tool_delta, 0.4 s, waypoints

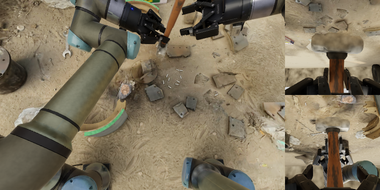R 131 337 360, -87 47 15, -17 0 -99, 85. L 93 408 369, 91 38 -15, 17 -2 98, 32. Camera 817, 1 95 31, 100 -1 0

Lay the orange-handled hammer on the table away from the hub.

R499499499500500500499 L534517487495509494468
